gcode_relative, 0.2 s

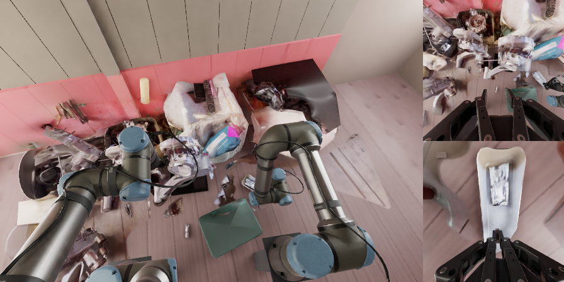R 379 -437 41, -1 -1 -100, 75 -66 0, 10. L 380 175 623, 17 3 -99, 17 -99 0, 51. Camera 15 -6 1387, 52 -7 -85, -14 -99 0

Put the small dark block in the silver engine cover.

T1 G91 G1 X-0.1 Y0.0 Z-3.4 A0.0 B0.0 C0.0 S0.3
T2 G91 G1 X0.0 Y0.0 Z0.0 A0.0 B0.0 C0.0 S51.1
